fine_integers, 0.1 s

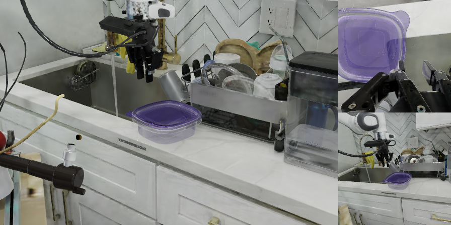R 452 19 145, 3 2 -100, -46 89 1, 34. Camera 164 -1197 557, 26 88 -39, 96 -28 0
45155,1922,14542,-7384,30197,253,3405

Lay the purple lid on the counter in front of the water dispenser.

45611,-71,15021,-7132,30414,81,3473
